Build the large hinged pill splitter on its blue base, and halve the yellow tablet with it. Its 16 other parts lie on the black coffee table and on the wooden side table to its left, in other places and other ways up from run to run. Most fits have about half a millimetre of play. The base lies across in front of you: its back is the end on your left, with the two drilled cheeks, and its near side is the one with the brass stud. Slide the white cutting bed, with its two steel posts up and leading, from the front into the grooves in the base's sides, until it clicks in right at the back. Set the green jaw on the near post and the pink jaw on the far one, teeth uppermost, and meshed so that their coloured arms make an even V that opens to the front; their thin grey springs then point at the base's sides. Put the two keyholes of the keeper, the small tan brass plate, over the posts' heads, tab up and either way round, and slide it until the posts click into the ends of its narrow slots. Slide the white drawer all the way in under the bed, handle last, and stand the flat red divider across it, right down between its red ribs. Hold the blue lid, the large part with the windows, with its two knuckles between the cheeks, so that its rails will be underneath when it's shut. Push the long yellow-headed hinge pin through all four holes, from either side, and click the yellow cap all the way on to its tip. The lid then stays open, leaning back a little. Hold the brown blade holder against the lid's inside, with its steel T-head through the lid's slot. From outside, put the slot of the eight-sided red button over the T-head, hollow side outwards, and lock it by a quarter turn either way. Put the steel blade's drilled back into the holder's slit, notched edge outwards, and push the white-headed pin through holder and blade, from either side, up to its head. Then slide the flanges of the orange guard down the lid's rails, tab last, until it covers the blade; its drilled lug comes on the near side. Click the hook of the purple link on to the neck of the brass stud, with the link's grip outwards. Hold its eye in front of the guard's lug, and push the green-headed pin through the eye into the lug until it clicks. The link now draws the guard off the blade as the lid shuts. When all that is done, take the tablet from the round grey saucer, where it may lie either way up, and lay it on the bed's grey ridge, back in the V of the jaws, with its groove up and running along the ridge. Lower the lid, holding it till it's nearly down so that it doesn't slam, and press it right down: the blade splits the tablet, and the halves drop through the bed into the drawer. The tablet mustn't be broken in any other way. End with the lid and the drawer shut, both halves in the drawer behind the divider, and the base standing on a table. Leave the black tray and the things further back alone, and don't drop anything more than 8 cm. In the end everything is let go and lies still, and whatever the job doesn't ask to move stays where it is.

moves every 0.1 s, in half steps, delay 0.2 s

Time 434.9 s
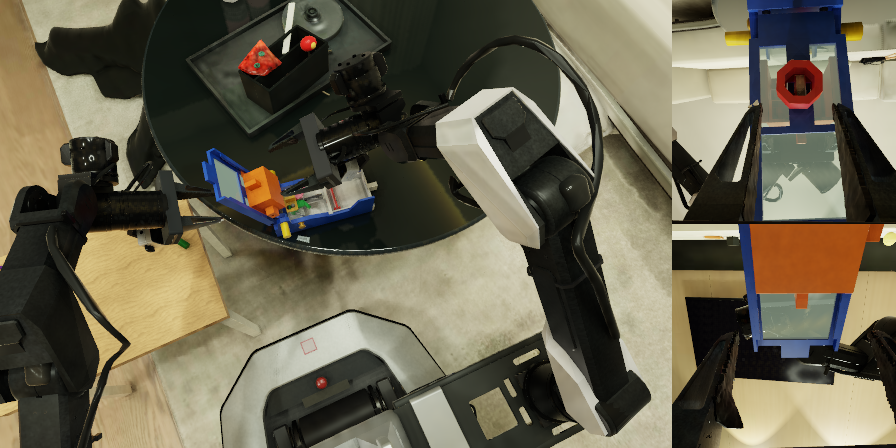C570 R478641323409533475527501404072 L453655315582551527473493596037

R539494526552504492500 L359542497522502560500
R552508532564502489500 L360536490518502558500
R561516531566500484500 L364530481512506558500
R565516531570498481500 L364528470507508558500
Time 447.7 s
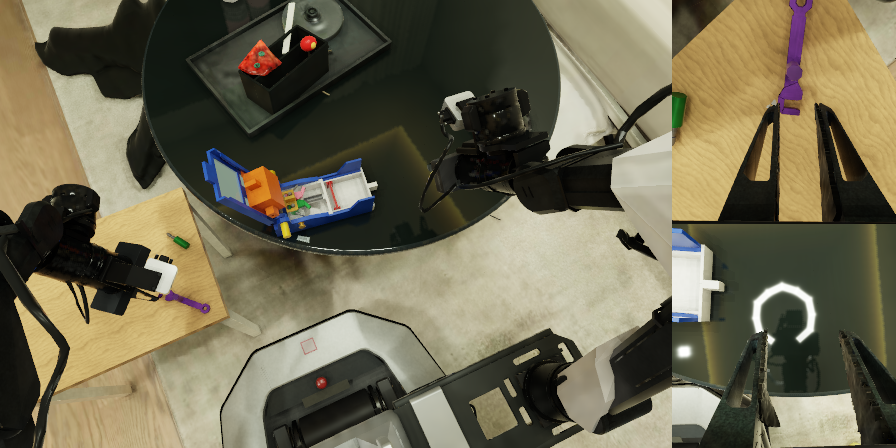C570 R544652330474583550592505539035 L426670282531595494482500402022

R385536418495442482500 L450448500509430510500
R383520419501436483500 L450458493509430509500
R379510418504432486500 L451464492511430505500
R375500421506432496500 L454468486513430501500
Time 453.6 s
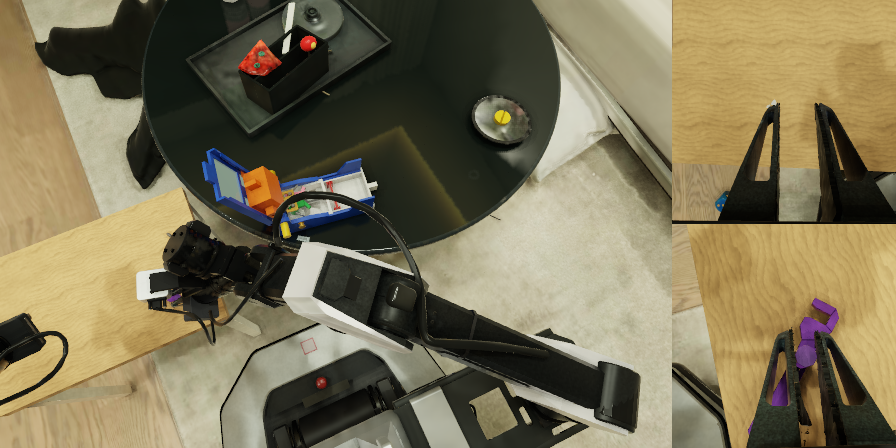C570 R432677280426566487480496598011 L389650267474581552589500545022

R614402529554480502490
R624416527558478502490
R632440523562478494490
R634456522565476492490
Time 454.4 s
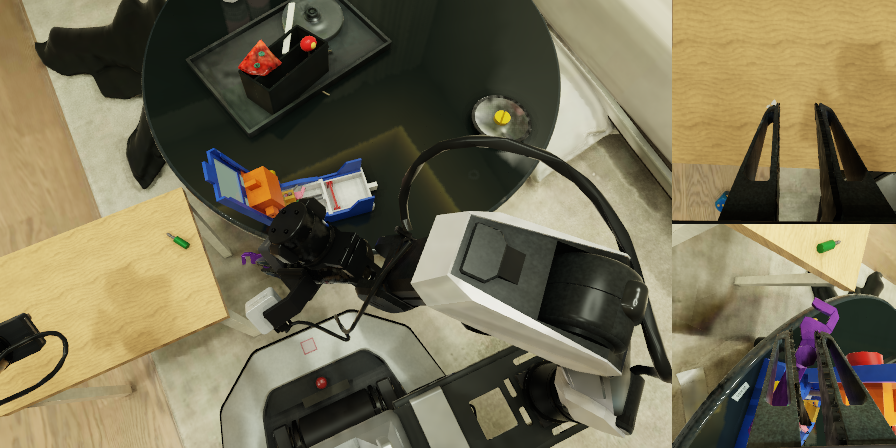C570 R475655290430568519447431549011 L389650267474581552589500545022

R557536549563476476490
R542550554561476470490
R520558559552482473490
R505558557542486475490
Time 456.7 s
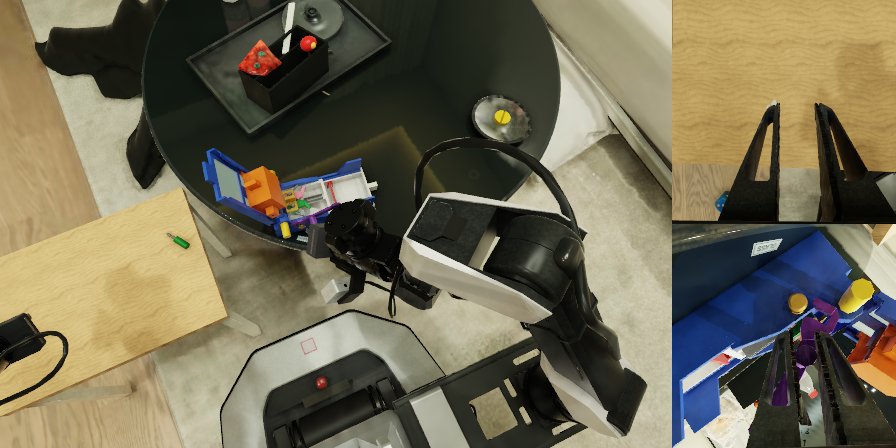C570 R491670310439562550422443476011 L389650267474581552589500545022

R501506503
R501506503
R500504504
R504508502
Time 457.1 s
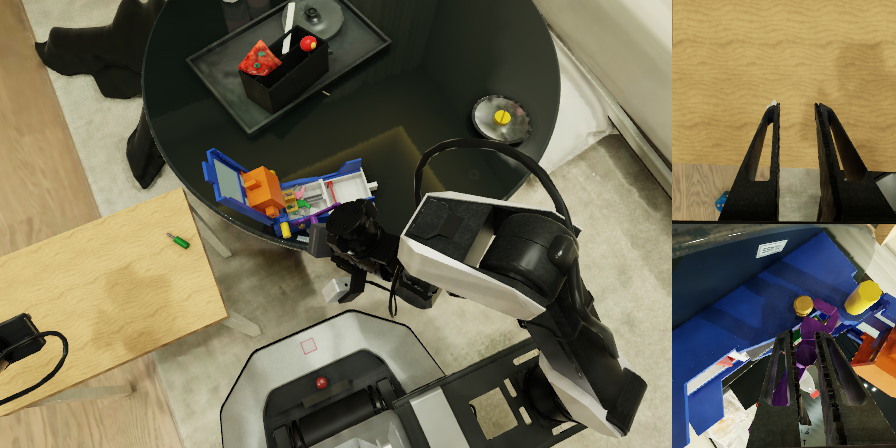C570 R491670311439562550422442477011 L389650267474581552589500545022

R507512499
R508512497
R510516498
R510516498
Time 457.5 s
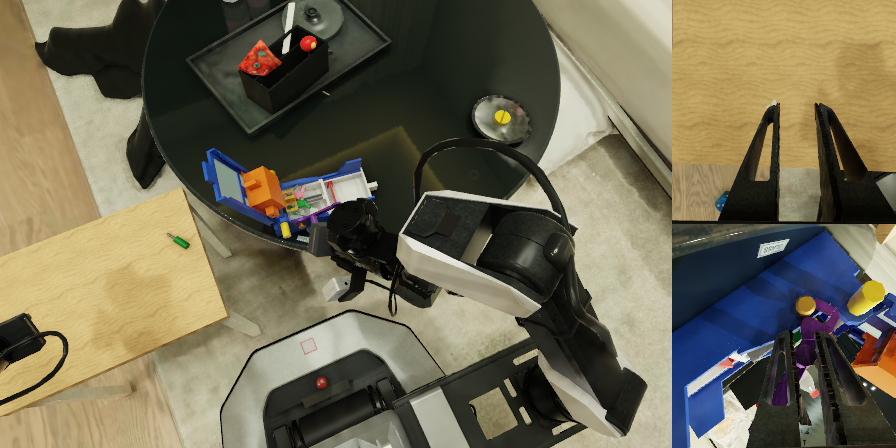C570 R491671311439562550422442476011 L389650267474581552589500545022

R512520497
R514520498
R514518498
R512514497
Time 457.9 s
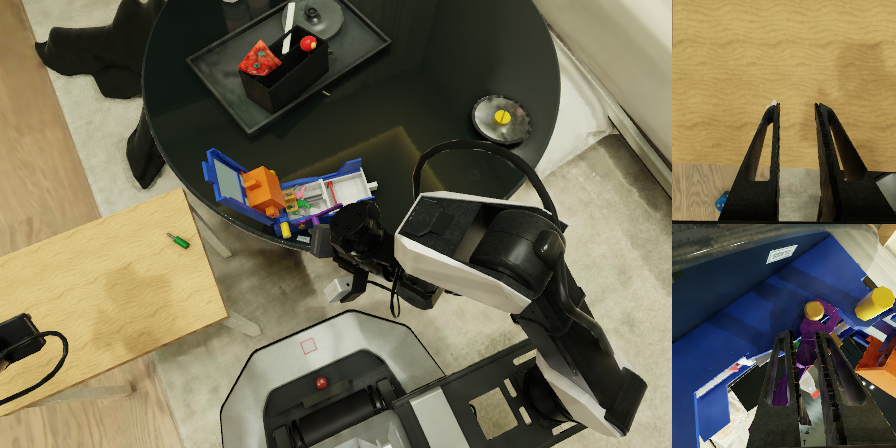C570 R492673311438561550423441476011 L389650267474581552589500545022

R511514496
R506508496
R503504497
R501498498
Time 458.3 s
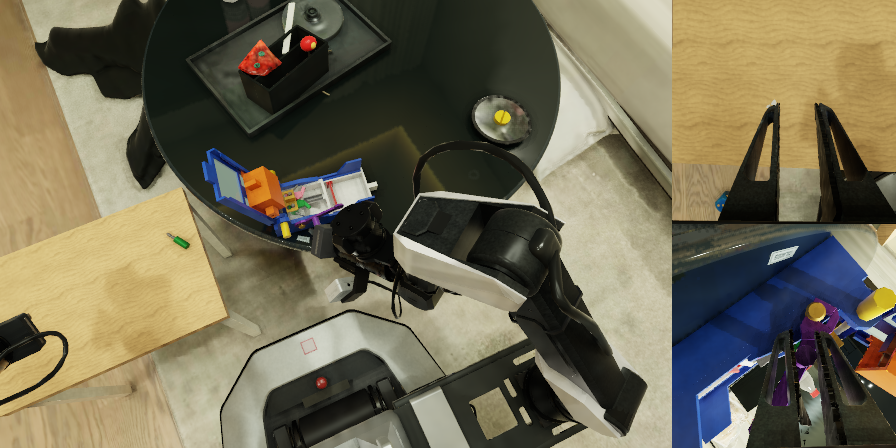C570 R492673311437560550424440475011 L389650267474581552589500545022

R498496499501502498490
hold
hold
hold
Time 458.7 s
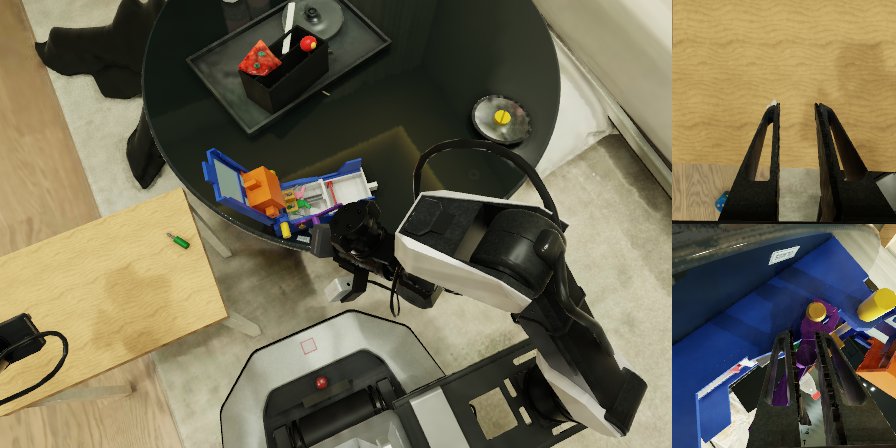C570 R492673311438561550422442476011 L389650267474581552589500545022

hold
R505506498
R506510496497500497490
R509514495
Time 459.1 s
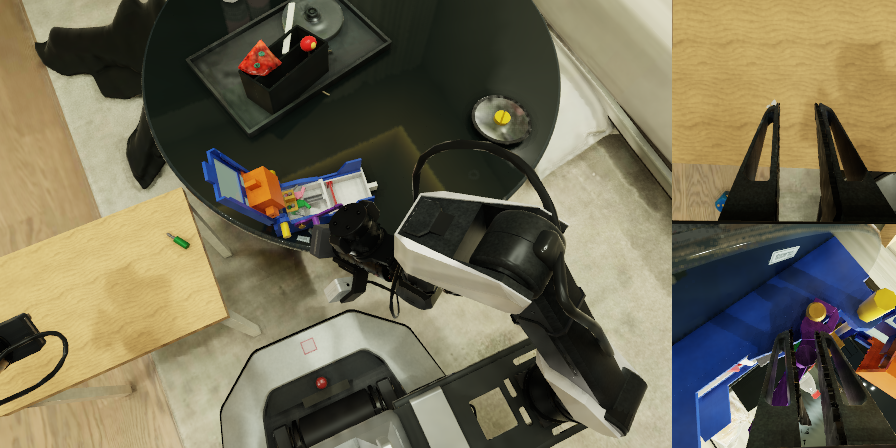C570 R492673311439561550422442476011 L389650267474581552589500545022

R510516493
R511520494
R515524496496500494490
R515524496496500494490
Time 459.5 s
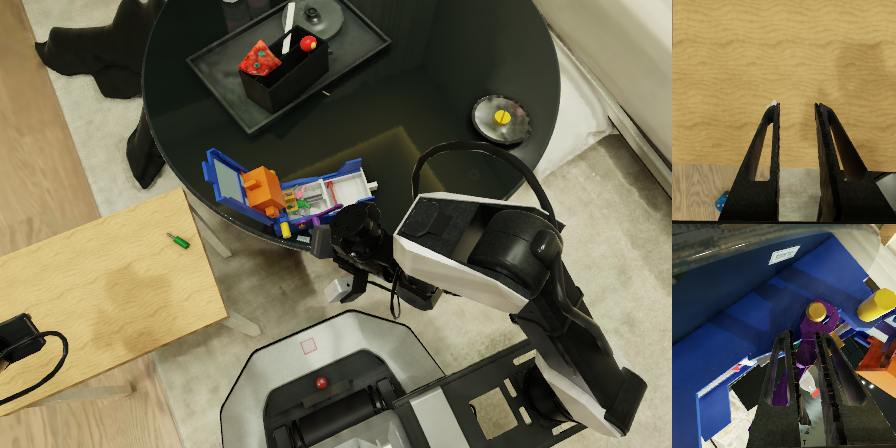C570 R492673311438560550423441476011 L389650267474581552589500545022

R513518495496500494490
R511516494496500494490
R507510494
R504504495497500497490
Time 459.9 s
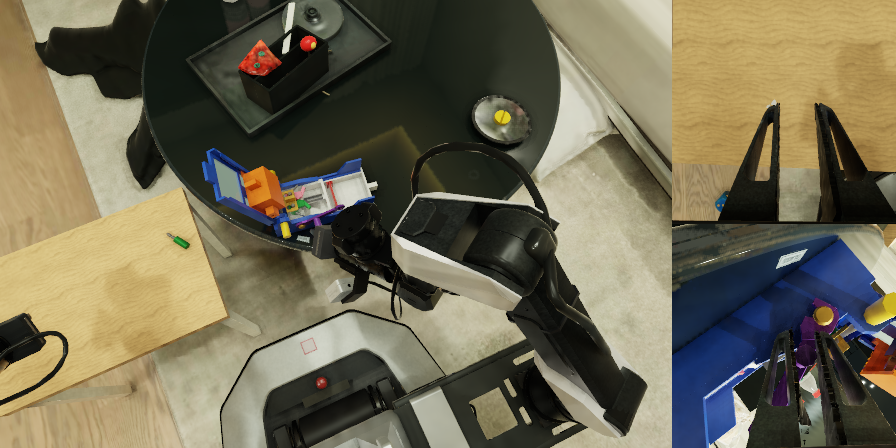C570 R492674312438560550423441476011 L389650267474581552589500545022

R500500496
R497496497
hold
hold
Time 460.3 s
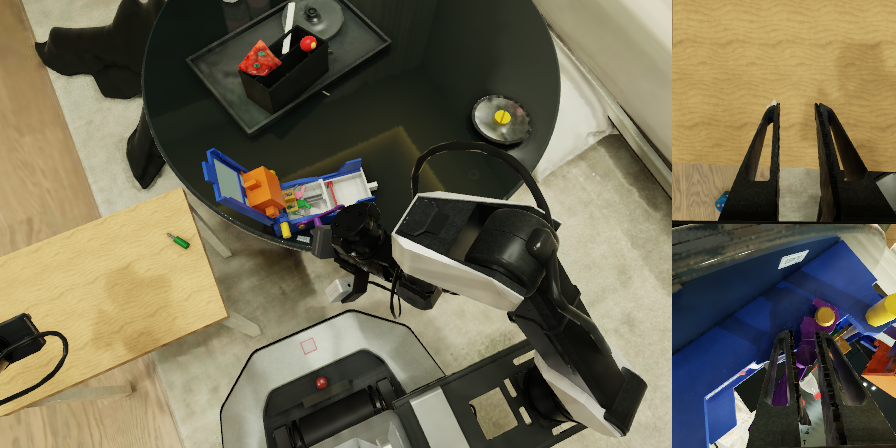C570 R493674312439562550422442476011 L389650267474581552589500545022

hold
hold
hold
R500500500500500500514
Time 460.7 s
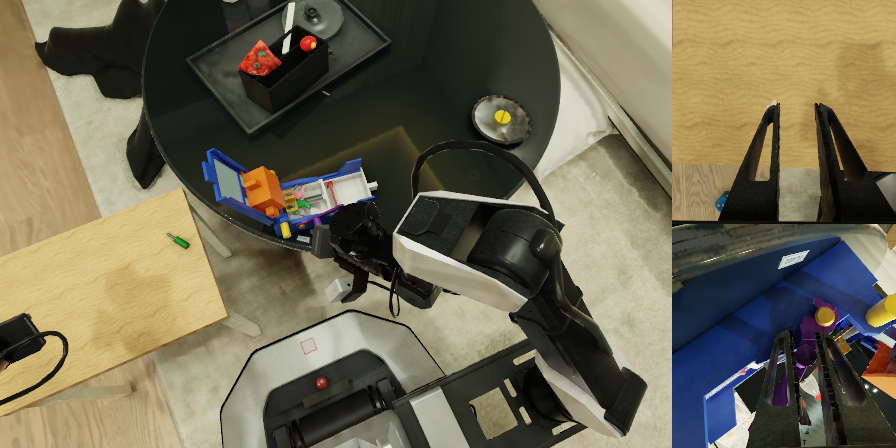C570 R493674312440562550421443477011 L389650267474581552589500545022

hold
R498494499506500487500
R494488499510500474491
R484478497510498472490
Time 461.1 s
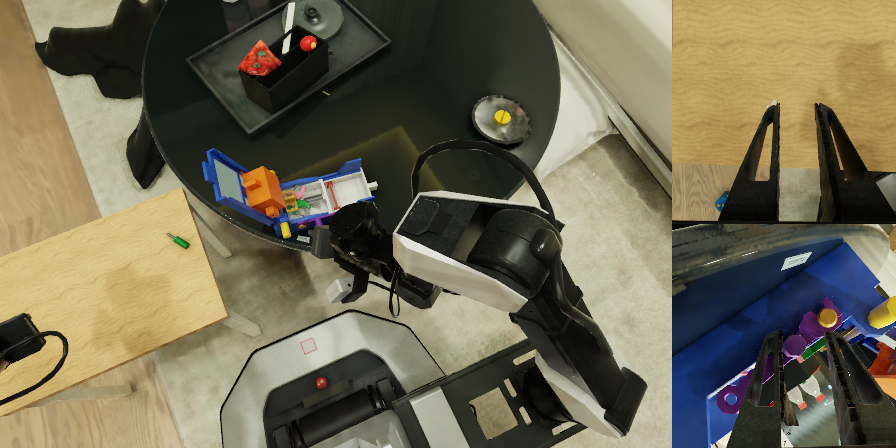C570 R493675311442564550419445477023 L389650267474581552589500545022

R480474500511498474495
R483480499510498474500
R483484499510498472500
R484488497509498471500
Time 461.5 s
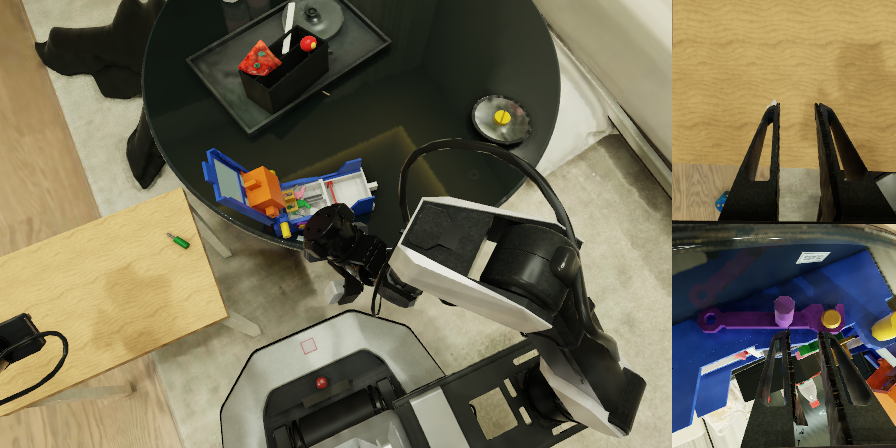C570 R493673311458572555409466475015 L389650267474581552589500545022

R482494496509498471500
R482494496509498469500
R480496496509498469500
R480498496509498469500
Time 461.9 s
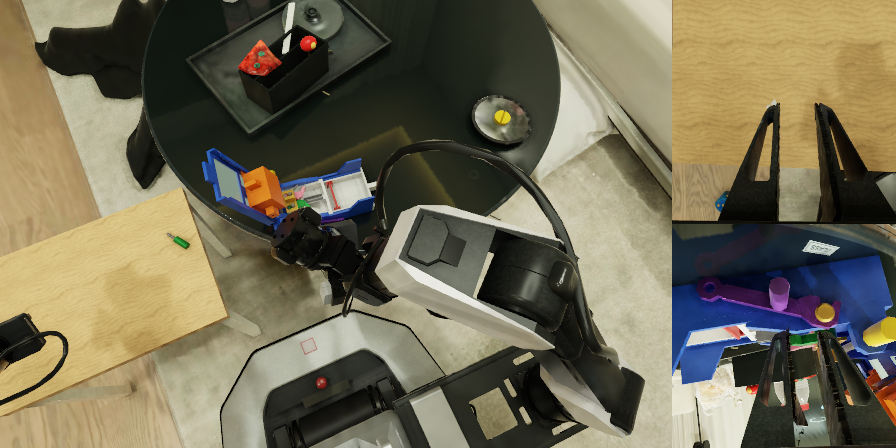C570 R492671311474576560404488474015 L389650267474581552589500545022

R480500496509498471500
R480502496507498470500
R482502496507498468500
R480504496509498469500
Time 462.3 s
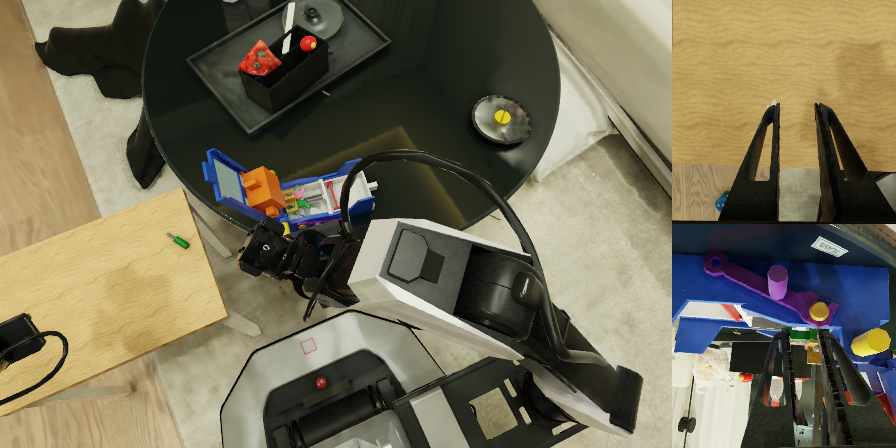C570 R490670310492576565404512474015 L389650267474581552589500545022

R480508496509498469500
R486510496505500483500
R490510498
R498506499
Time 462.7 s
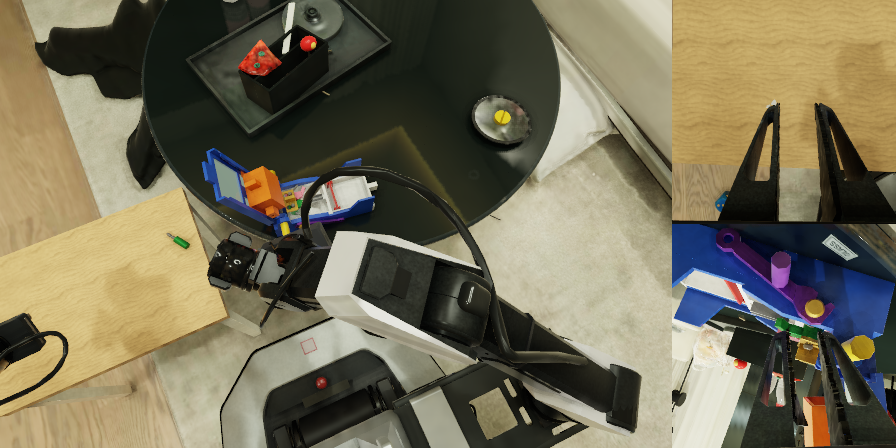C570 R487669310507572569410534474015 L389650267474581552589500545022

R497502503
R497500503
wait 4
R498500499500500500514
R501500498500500500514
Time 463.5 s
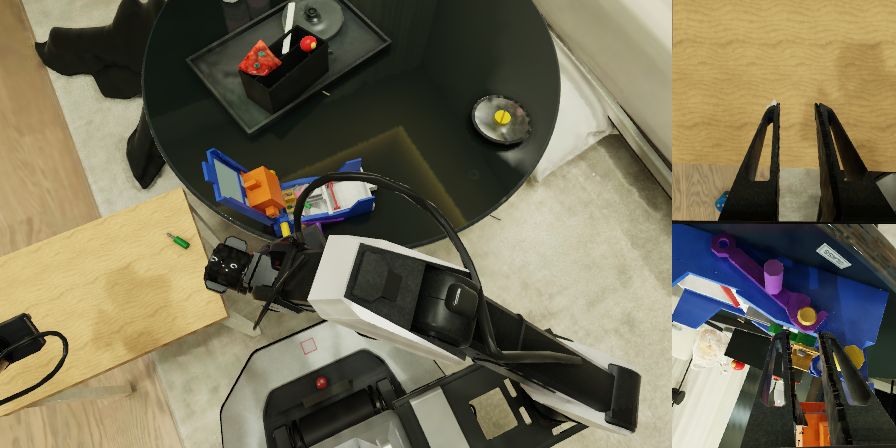C570 R487670309509572569410536474015 L389650267474581552589500545022

R499484488500500500508
R492472479
R491468470
R491466470
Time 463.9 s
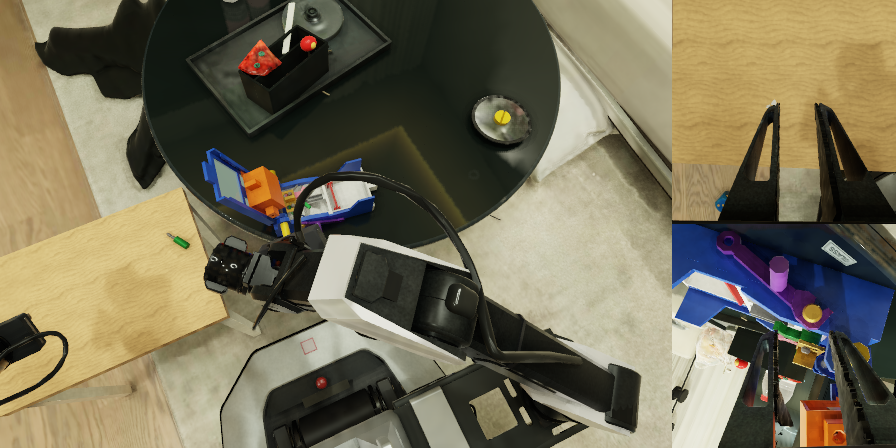C570 R487669309510571570410536475028 L389650267474581552589500545022

R497478481
R499490493
hold
hold
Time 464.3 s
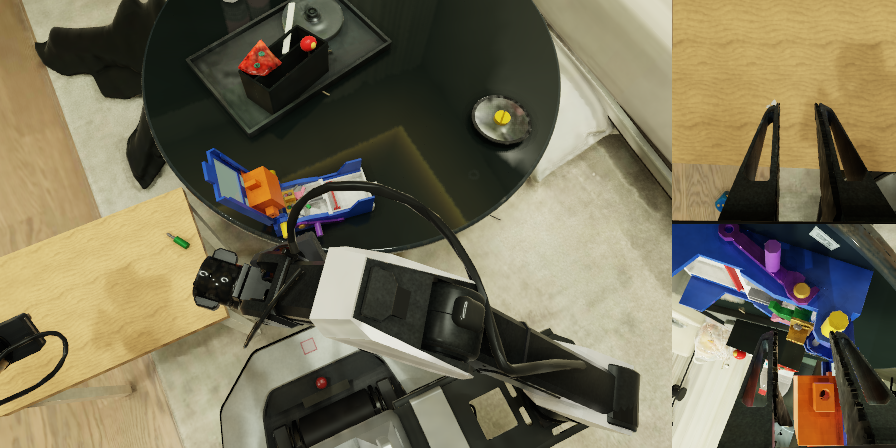C570 R486665304508571570410535474028 L389650267474581552589500545022

hold
R522508501492504512493
R539514500485510524493
R561522501477514542500
R568530500475514557500
R567528501475510561500
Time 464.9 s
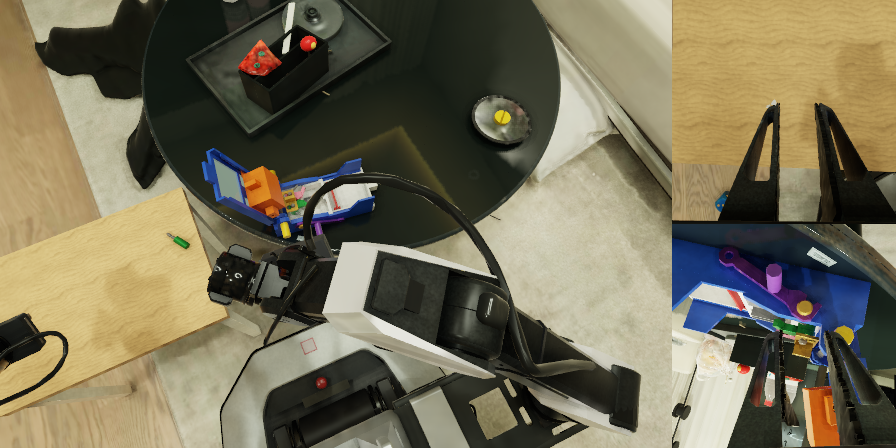C570 R489668303501577563405521475022 L389650267474581552589500545022

R559528500476508564500
R545522507481506564500
R535520509483500563500
R520512520490496561500
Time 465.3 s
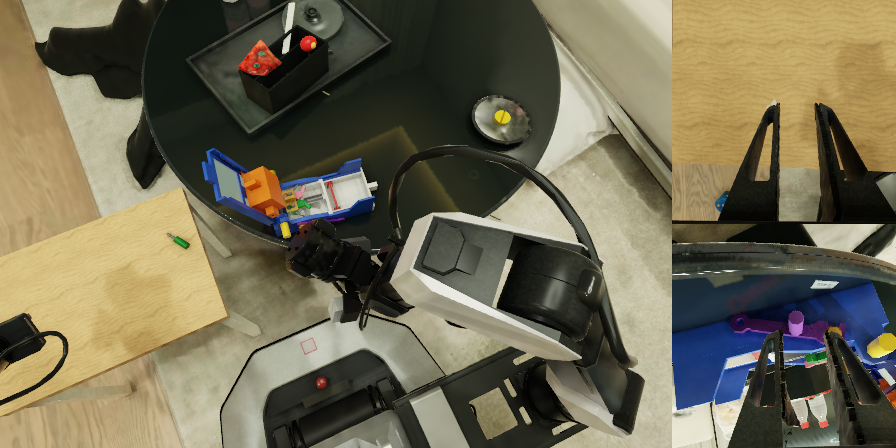C570 R497673303466580550406472481022 L389650267474581552589500545022

R512510527496494559500
R501520527497496536500
R497532523500502511500
R493520510
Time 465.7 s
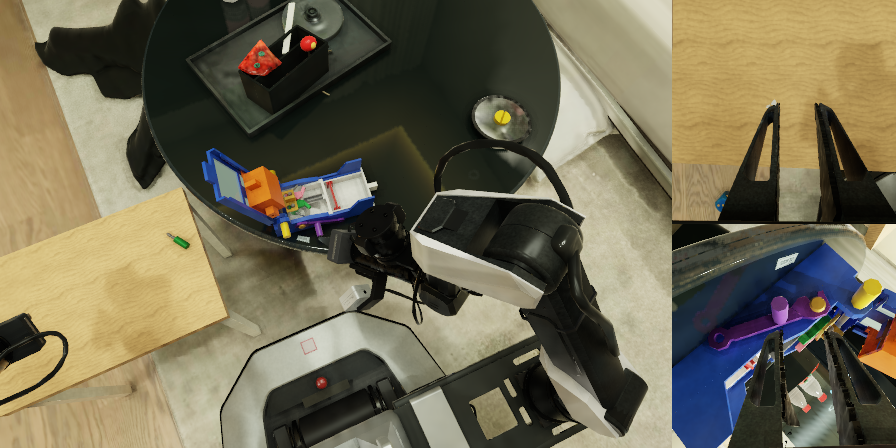C570 R498672308432559543429433480022 L389650267474581552589500545022

R495506502
hold
hold
R493502497
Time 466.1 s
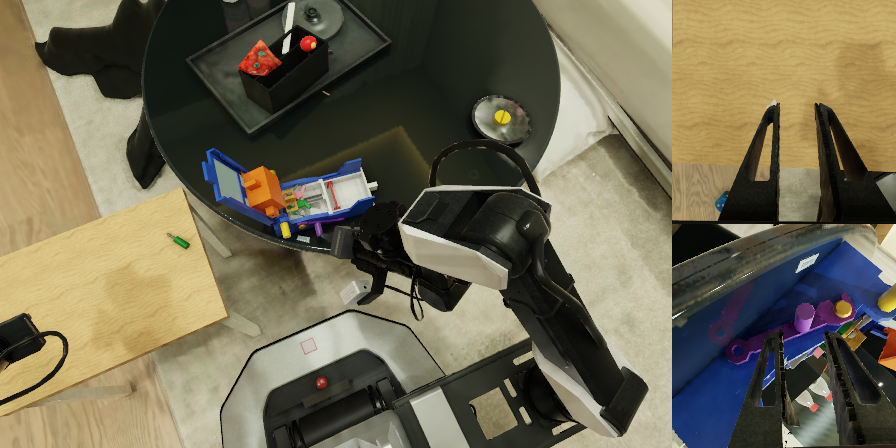C570 R498676310431558544430431481022 L389650267474581552589500545022

R486504496500498500500
R486504498
R487504501
R489510504
R490512507
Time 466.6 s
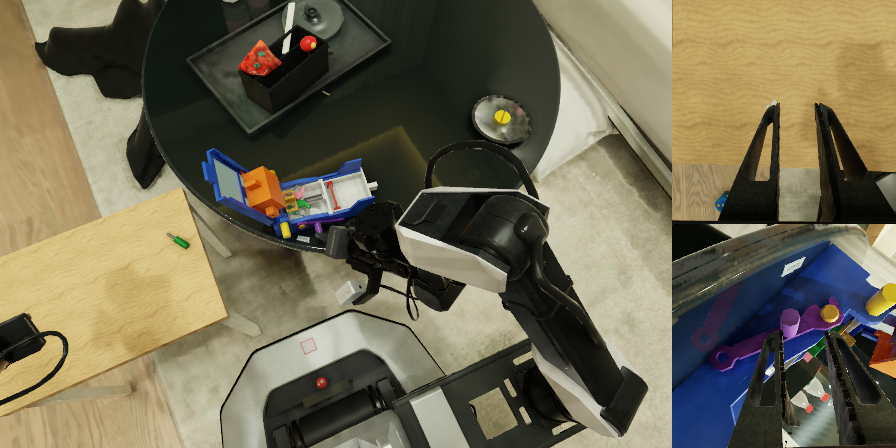C570 R495675310430556543431430479022 L389650267474581552589500545022

R496510505
R495510502
R490512502
R500500500
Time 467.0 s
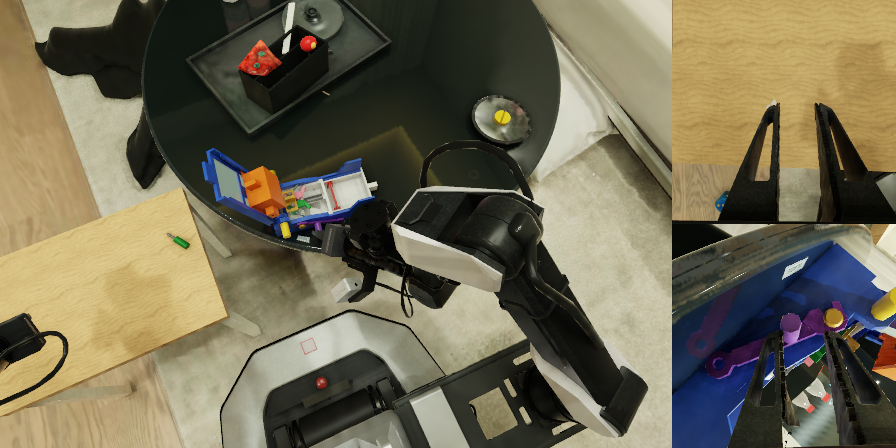C570 R494676311430556544431431480022 L389650267474581552589500545022

R500500500
hold
hold
hold
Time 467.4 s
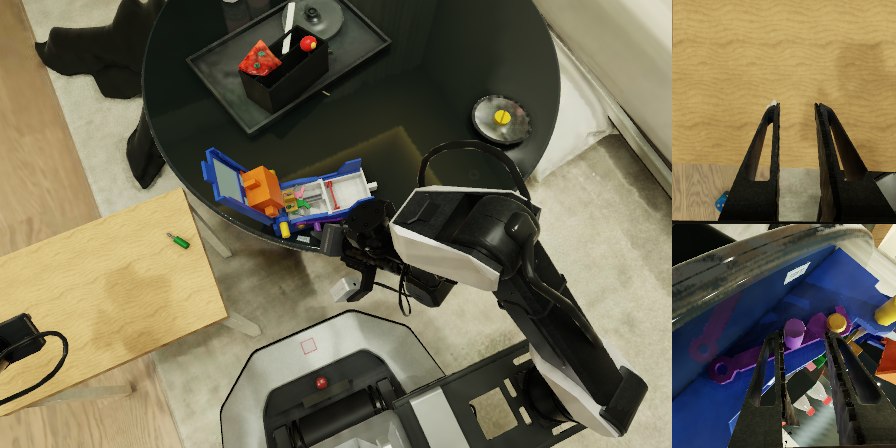C570 R493677311430557544431431480022 L389650267474581552589500545022

hold
R497504503502502501500
R494508504
R494508504
R493508501
R493508501
